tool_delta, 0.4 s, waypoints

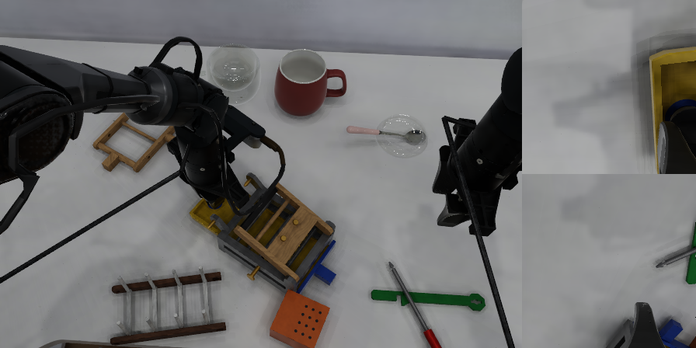R 232 539 298, -10 99 0, -8 0 -100, 40. L -74 656 378, 2 100 2, 74 0 -67, 20. Camera 694, 0 84 54, 100 0 0

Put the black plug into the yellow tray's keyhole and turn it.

R500500500500500500501 L488503503501494555480
